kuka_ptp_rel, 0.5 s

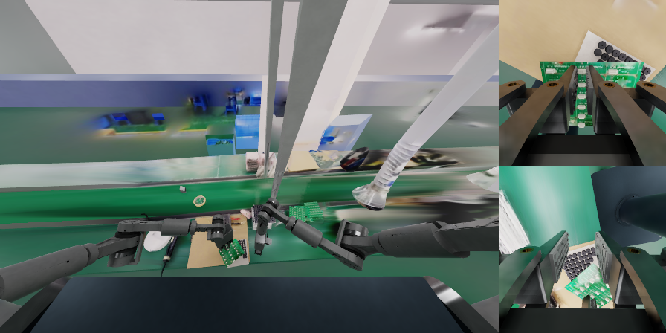R joints -69 109 54 -81 9 92 157, 310 -54 147, 1 0 -100, -98 20 -1, 29. L joints 48 99 -16 -68 -41 71 -119, 331 125 79, -1 -1 -100, 59 -81 0, 9. Torso joints 334. Base. Camera 57 0 956, 73 -1 -68, 0 -100 1

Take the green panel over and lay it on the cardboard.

R: PTP_REL {A1 -3.92, A2 -1.39, A3 3.54, A4 -7.50, A5 -1.71, A6 4.29, A7 -0.92}
R: GRIP(30.4)
L: PTP_REL {A1 -2.72, A2 -4.30, A3 6.30, A4 -2.37, A5 -4.28, A6 -4.50, A7 17.29}
L: GRIP(0.0)
